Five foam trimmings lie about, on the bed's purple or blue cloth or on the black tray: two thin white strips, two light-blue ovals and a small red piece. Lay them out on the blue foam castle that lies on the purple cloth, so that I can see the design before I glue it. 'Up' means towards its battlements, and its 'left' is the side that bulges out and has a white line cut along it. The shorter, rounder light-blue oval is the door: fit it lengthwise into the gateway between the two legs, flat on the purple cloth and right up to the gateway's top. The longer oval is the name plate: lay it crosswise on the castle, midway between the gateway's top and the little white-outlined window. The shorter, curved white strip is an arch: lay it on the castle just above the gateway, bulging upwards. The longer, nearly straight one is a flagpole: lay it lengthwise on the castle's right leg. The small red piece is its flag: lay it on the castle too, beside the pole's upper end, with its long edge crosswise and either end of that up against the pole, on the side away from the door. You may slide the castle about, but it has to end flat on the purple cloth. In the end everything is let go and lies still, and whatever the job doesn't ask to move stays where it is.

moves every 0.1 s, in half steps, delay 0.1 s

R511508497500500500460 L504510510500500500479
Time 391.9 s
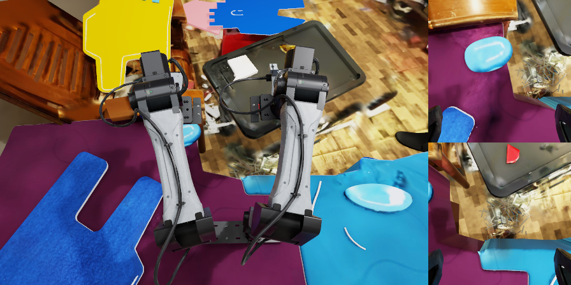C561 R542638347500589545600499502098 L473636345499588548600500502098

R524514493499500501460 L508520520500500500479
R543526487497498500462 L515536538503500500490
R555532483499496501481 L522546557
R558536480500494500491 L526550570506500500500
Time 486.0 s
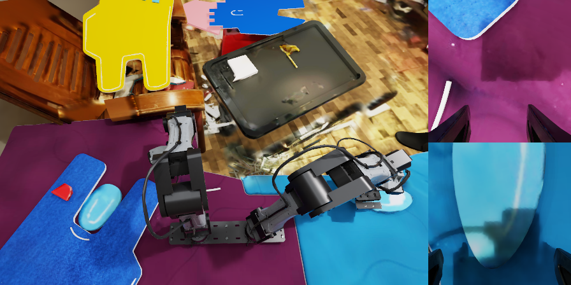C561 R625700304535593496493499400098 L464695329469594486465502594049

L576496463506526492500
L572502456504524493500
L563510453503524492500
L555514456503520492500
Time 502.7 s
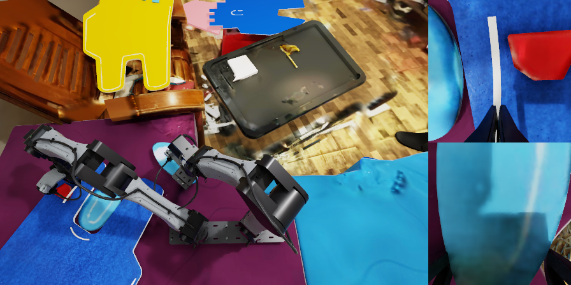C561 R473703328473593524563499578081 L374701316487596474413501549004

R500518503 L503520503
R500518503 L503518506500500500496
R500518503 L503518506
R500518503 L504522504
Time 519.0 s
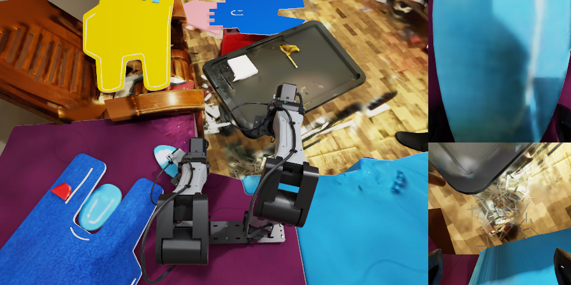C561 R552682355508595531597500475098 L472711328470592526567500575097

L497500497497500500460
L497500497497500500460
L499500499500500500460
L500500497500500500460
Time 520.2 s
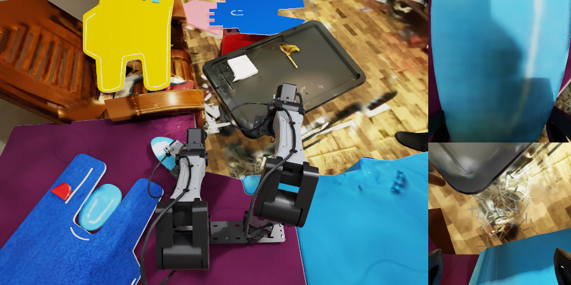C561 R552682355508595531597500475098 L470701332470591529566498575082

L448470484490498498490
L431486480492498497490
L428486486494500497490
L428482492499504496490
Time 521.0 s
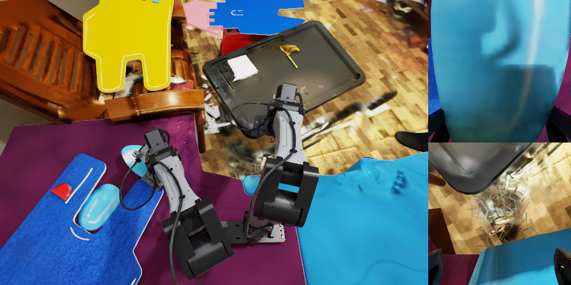C561 R552682355508595531597500475098 L447696323467592519556503583082

L424482496507508499490
L424482493508508500490
L424482490507508502490
L425482486507508502490
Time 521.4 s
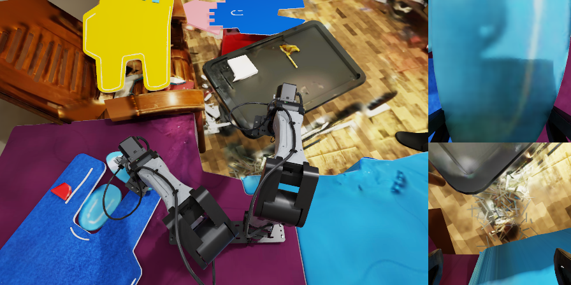C561 R552682355508595531597500475098 L435695318468593517552503585082

L423482483508508503490
L423482480508508503490
L423482477508508503490
L423482475508508503490
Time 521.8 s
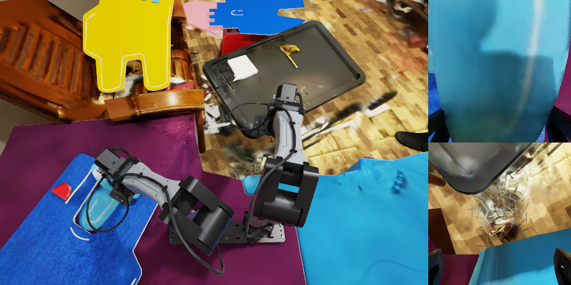C561 R552682355508595531597500475098 L424695310468593515549503587081

L424482470510508504490
L427484468510508504490
L427486465508508506490
L429486463508508506490
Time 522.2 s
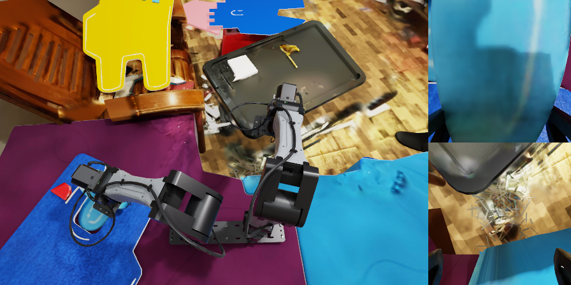C561 R552682355508595531597500475098 L414694301468594514546502589081

L430486459508508506490
L432486455508506506490
L432486452508506506490
L436488451508506506490
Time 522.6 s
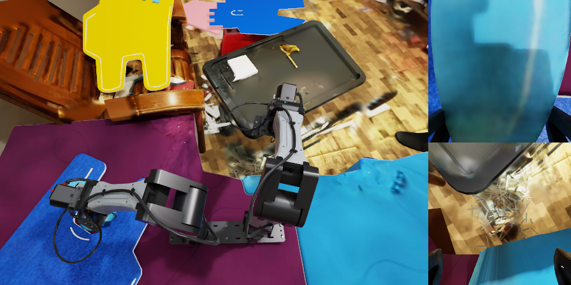C561 R552682355508595531597500475098 L405694291468594514544502590081

L437488449508506506490
L442490445508506506490
L443492444507508504490
L449494441507508504490
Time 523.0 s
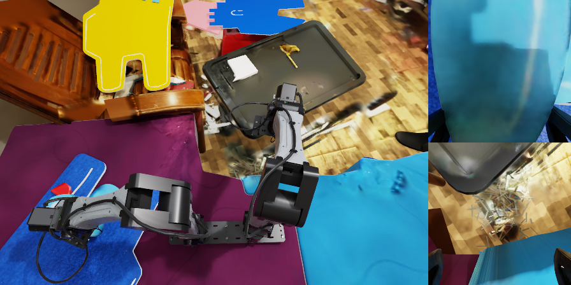C561 R552682355508595531597500475098 L397694280466593513541502591081

L453494440507506504490
L457496438508506503490
L457496438508506503490
L460498436508506503490
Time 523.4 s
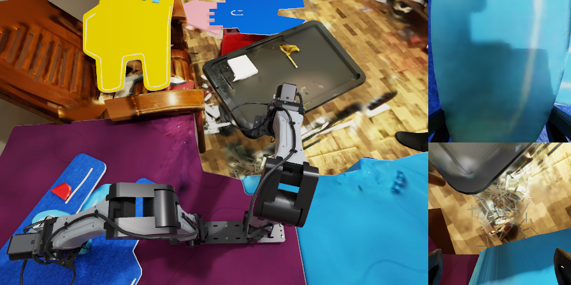C561 R552682355508595531597500475098 L390694267466593512539503592081

L463498436508506503490
L466500433508506503490
L469502433508506503490
L473506432508506503490
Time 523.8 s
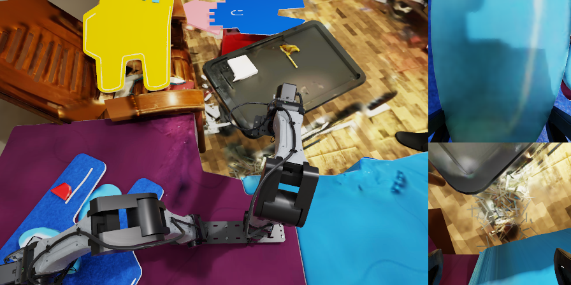C561 R552682355508595531597500475098 L385695254465593511537503593081

L476508432508506503490
L479508435508506503490
L481506443508506503490
L485504456510506504490
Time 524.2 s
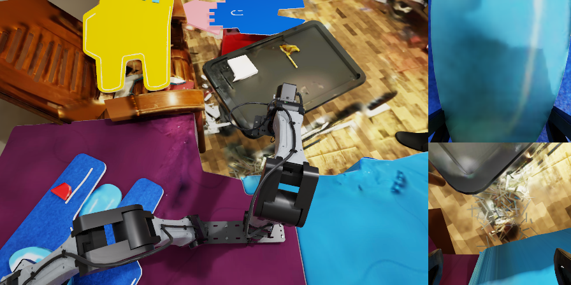C561 R552682355508595531597500475098 L383697241466593510535503594081

L488504467510506504490
L489502474510506504490
L489502480510506504490
L489502483510506504490
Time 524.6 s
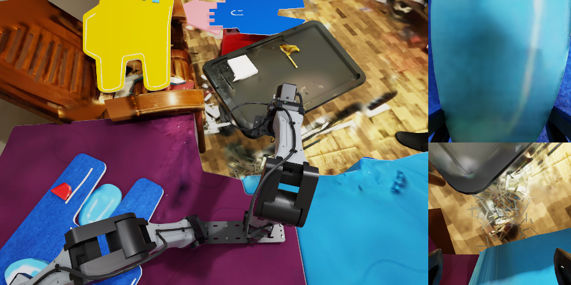C561 R552682355508595531597500475098 L382697234466593510535502594081

L489502486510506504490
L489502494510506504490
L489500494510506504490
L490500493510504504490
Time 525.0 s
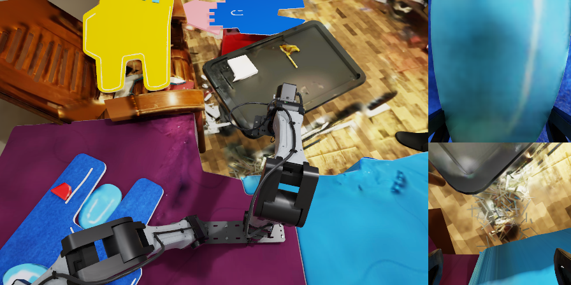C561 R552682355508595531597500475098 L382698231466593511535502594081

L489502488508504506490
L490502490508504506490
L490502496510504504490
L487500501510504504490
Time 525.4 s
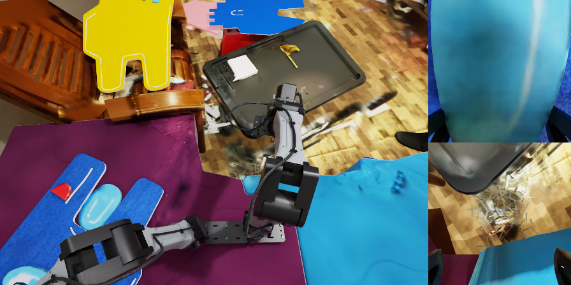C561 R552682355508595531597500475098 L382698229466593511535502594081

L487498504508504506490
L490498504508504506490
L490500504510504504490
L490500504508504506490
L490500504508504506490
L490500504510504504490
L490500504510504504490
L490500504508504506490
L490500504508504506490
L490500504508504506490
L490500504508504506490
L490500504508504506490
L490500504508504506490
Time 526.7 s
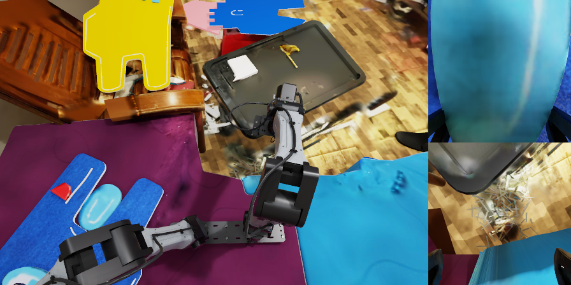C561 R552682355508595531597500475098 L382698229466593511536502593081

L490500504507504504490
L490500501506502503490
L493498501
L496496501
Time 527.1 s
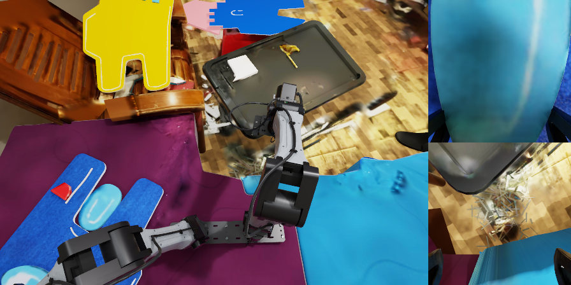C561 R552682355508595531597500475098 L381699229465592514537500593081

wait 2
L500504500
L501510501
L501516501
L503520503
L504526504
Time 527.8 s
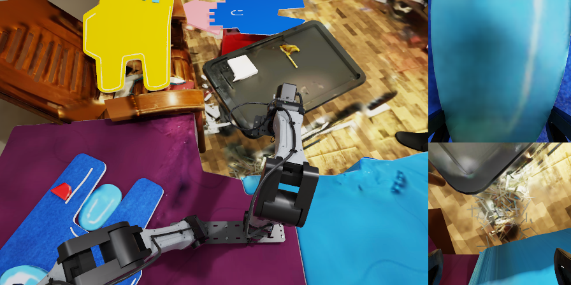C561 R552682355508595531597500475098 L381698229464592514537500593081

L506530506
L506530506
L503526506
L503526506503500497490
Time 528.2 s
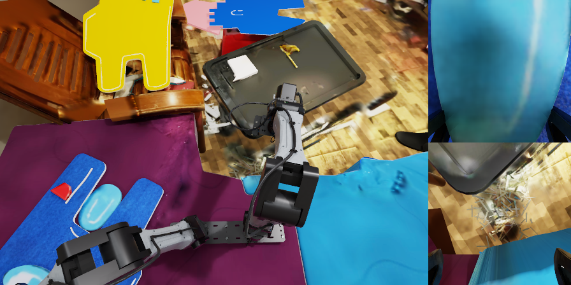C561 R552682355508595531597500475098 L381701229464592515537500593081

L504528507
L506530509
L506526509
L504526507
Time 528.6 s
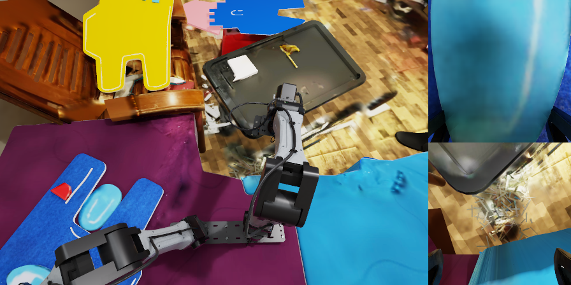C561 R552682355508595531597500475098 L381704230465592515537499593081

L504526507
L506526509
L506526509
L506526509
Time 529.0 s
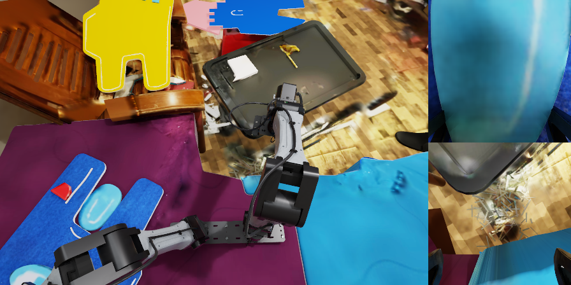C561 R552682355508595531597500475098 L382706230465592515537499593081

L507526510
L510528510
L510526510
L510526510
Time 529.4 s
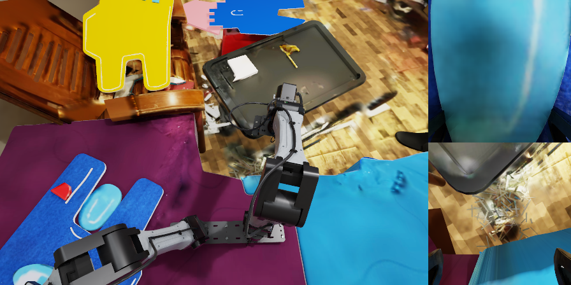C561 R552682355508595531597500475098 L382708230464592515537499593081

L511528509
L514532509
L500500500500500500490
hold
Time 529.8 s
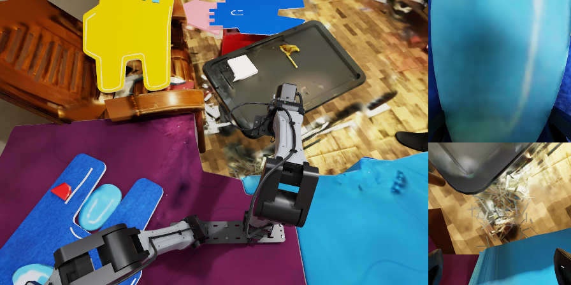C561 R552682355508595531597500475098 L382709230463592515537500593081

hold
hold
L500502500500500500517
L500502500500500500517
L500502500500500500516
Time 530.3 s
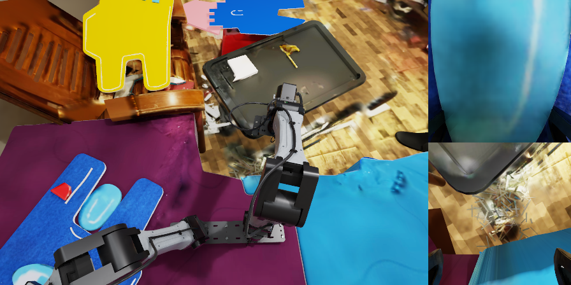C561 R552682355508595531597500475098 L382708230463591516537499593089

hold
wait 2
L500492492
L497482486
L502462484
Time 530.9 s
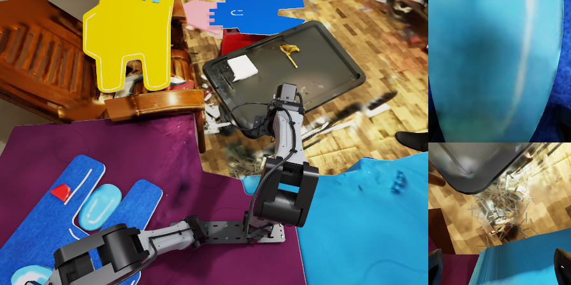C561 R552682355508595531597500475098 L381708230463591516537499593097

L506444486
L518434499
L527422510501502496500
L539416526499502496500
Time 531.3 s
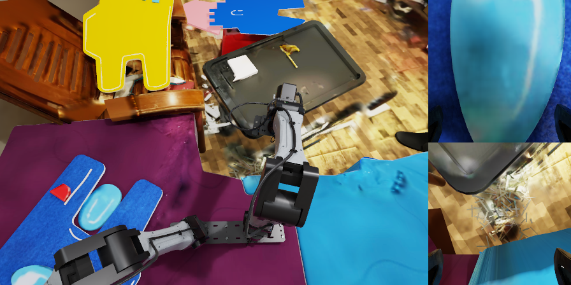C561 R552682355508595531597500475098 L382703228463592516537499593097

L543412533497502497500
L546424539496502496500
L550446541497502491500
L546470539499502490500
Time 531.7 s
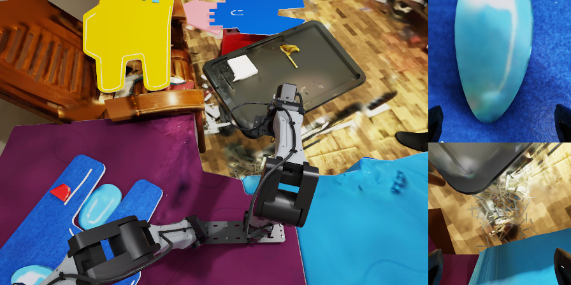C561 R552682355508595531597500475098 L386691230463592515537500593097

L540480536500502492500
L529484525500502494500
L519484517
L512486513
